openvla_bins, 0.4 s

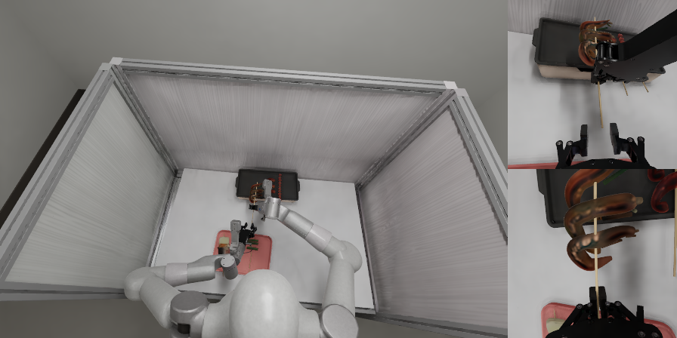R 0 208 1222, -32 15 93, 93 23 28, 3. L -25 289 1171, 29 -48 83, 94 1 -33, 28. Camera 1312, 2 -48 -88

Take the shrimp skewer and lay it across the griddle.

128 128 128 128 128 128 0 135 120 142 128 128 128 102
